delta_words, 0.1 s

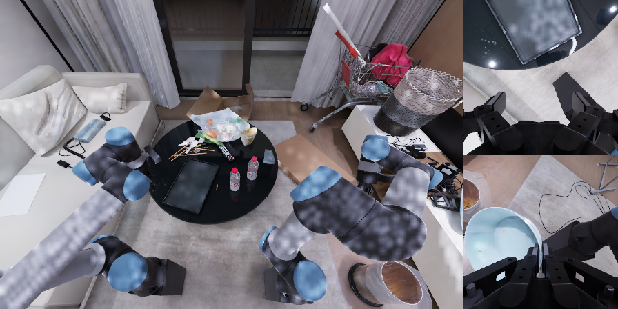R 547 729 294, -14 71 -69, -86 -43 -28, 4. L -374 691 390, -1 100 -4, 70 -2 -71, 85. Camera 1000, -1 78 62, 100 1 0

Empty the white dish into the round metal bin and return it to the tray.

R left 60 up 51 away 39 tipaway 12 tipright 6 close 4
